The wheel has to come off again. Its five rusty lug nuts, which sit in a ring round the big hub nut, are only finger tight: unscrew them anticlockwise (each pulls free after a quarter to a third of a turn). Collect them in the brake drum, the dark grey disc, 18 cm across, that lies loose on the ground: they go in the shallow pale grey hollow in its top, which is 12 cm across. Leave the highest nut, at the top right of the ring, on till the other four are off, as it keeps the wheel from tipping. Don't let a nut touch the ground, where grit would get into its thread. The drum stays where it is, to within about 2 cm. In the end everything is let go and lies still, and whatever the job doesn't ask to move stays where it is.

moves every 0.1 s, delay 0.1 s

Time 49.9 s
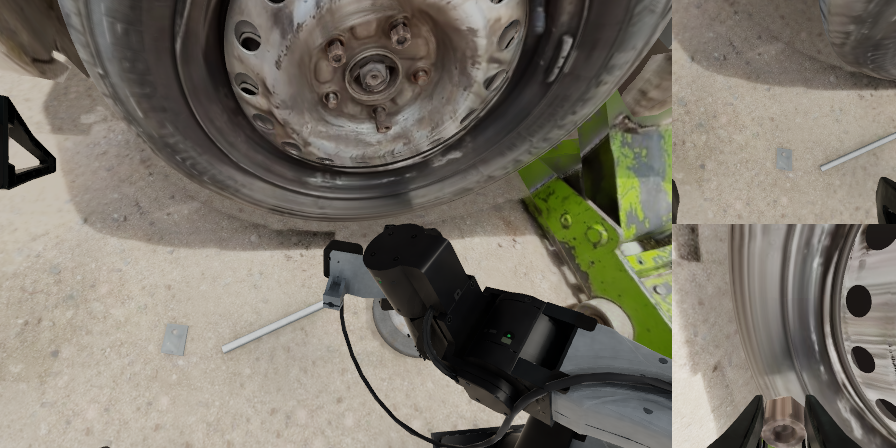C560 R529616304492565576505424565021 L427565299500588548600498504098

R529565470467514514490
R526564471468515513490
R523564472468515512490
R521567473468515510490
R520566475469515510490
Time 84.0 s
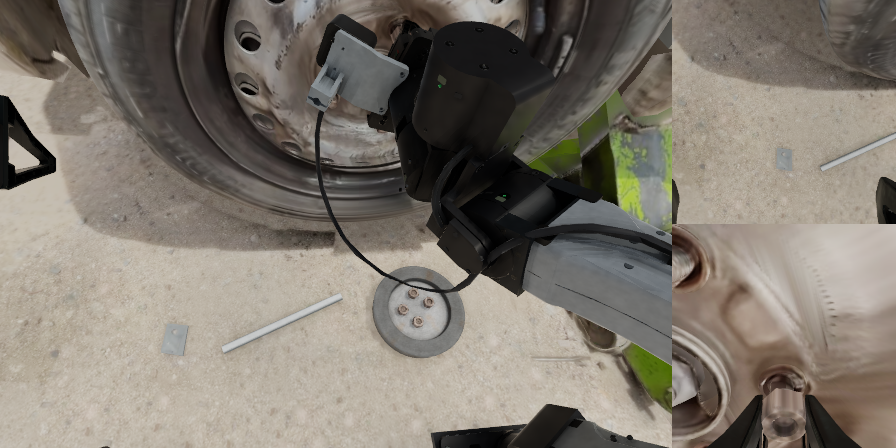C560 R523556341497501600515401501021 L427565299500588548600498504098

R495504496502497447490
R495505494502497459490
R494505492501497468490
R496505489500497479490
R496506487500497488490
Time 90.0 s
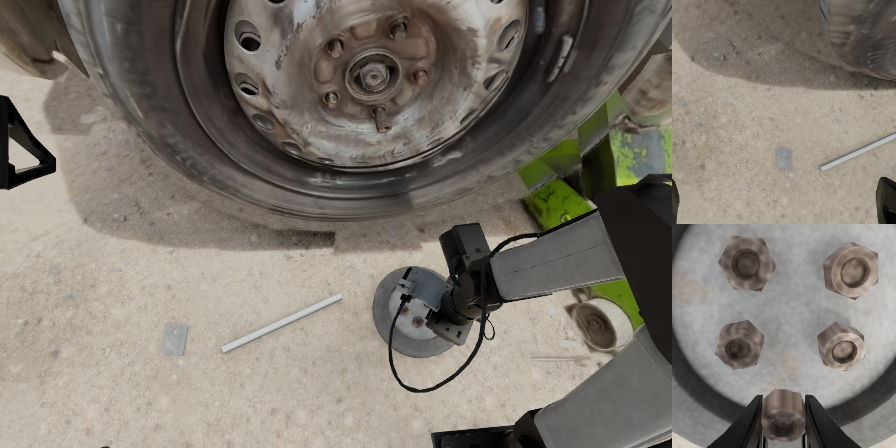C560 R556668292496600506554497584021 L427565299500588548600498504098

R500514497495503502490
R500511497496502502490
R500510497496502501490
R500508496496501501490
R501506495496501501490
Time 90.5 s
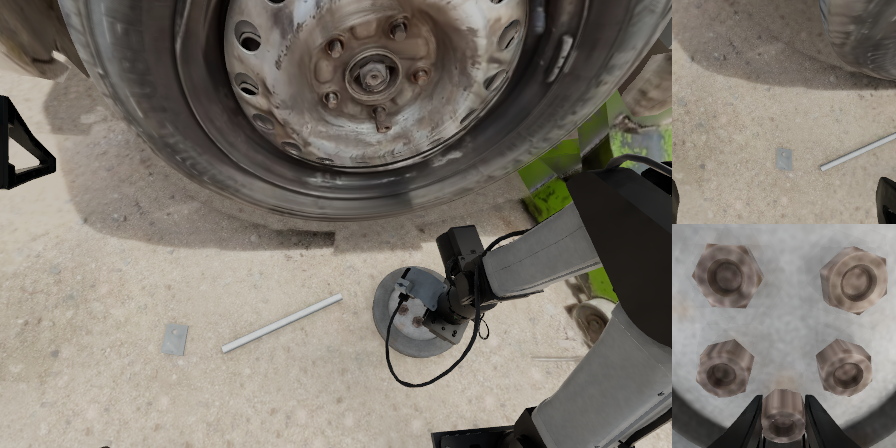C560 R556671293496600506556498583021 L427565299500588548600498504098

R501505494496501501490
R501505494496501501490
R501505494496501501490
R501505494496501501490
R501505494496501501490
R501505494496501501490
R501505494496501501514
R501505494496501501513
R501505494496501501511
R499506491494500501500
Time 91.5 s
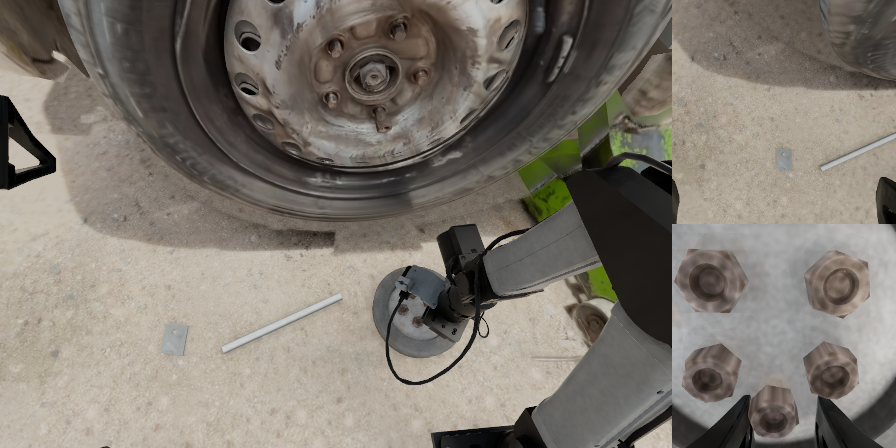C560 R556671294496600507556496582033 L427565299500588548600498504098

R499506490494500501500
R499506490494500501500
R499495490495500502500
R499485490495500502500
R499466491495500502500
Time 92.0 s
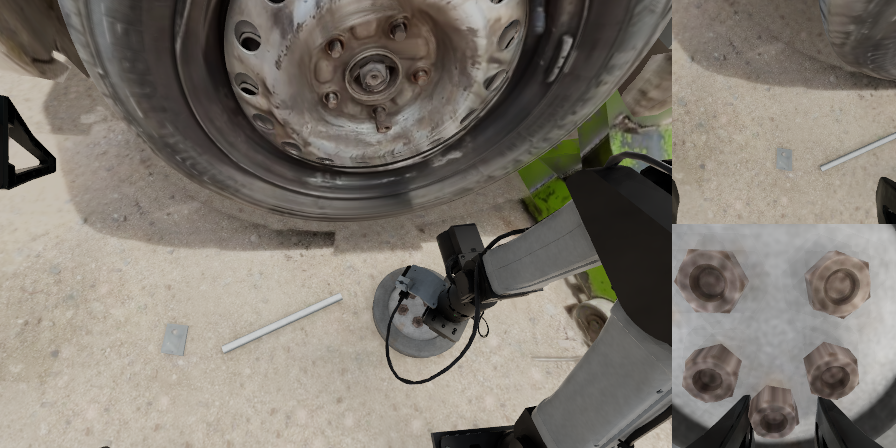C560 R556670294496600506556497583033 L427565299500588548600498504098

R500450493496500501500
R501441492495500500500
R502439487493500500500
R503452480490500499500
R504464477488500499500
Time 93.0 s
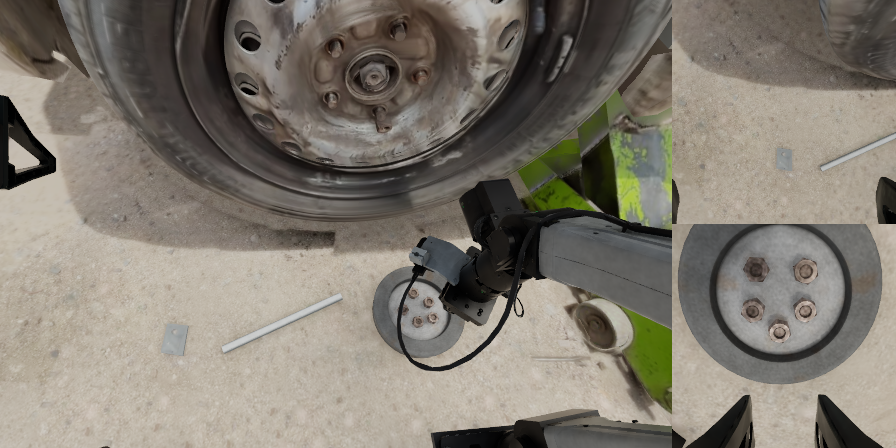C560 R556643293495600505556498583033 L427565299500588548600498504098

R501497495497500500500
R501497496
R501497497
R501497497
R501497497
R501497497
R501497497
R500497498
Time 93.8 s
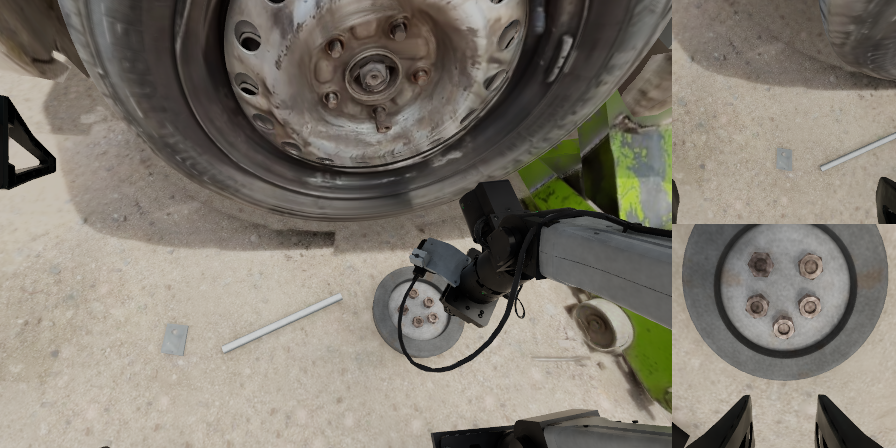C560 R556643292495600504556500583033 L427565299500588548600498504098

R500497499
R500498499
hold
hold
hold
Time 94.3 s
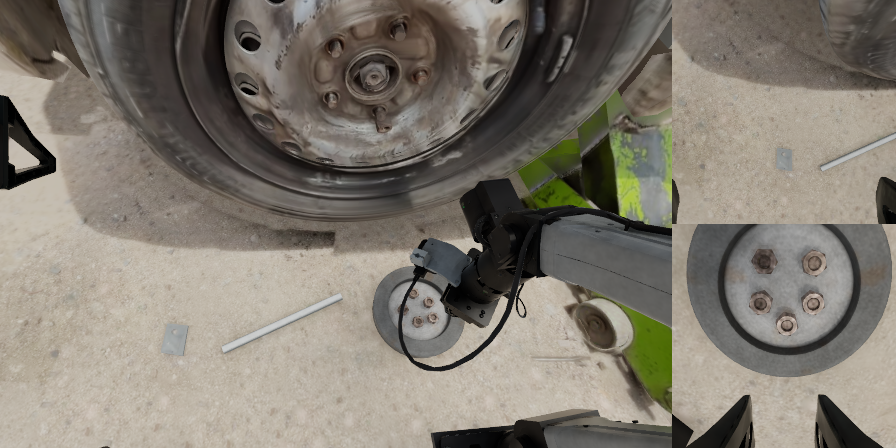C560 R556642292495600502556501583033 L427565299500588548600498504098

hold
hold
hold
hold
hold
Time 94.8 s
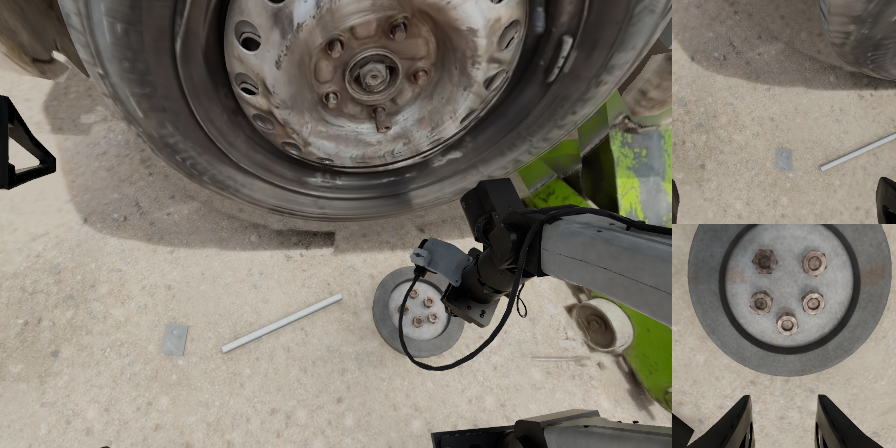C560 R556642292495600503557501582033 L427565299500588548600498504098

hold
hold
hold
hold
hold
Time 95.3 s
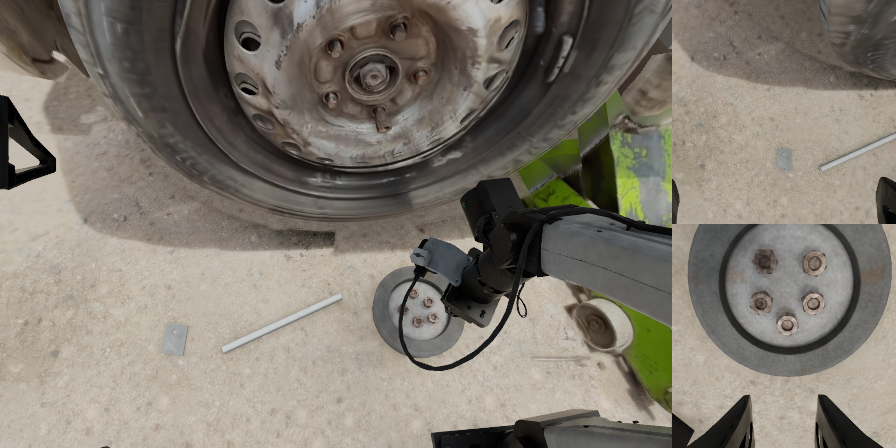C560 R556642292495600503557501582033 L427565299500588548600498504098

hold
hold
hold
hold
hold
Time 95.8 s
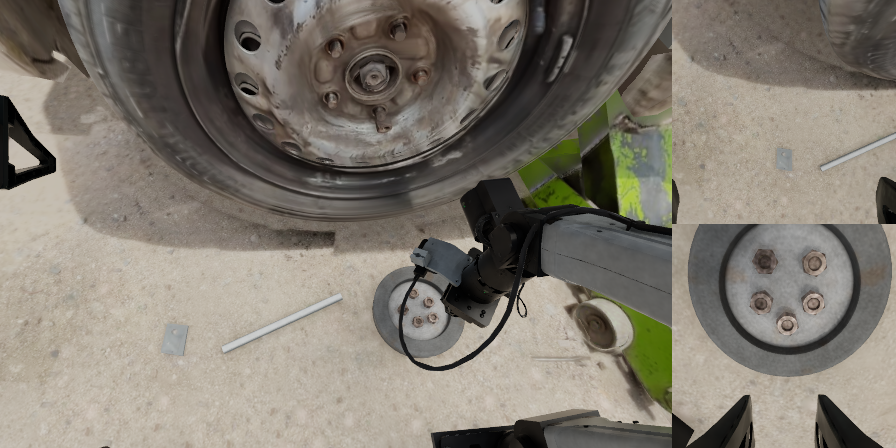C560 R556642292495600503556501583033 L427565299500588548600498504098

done
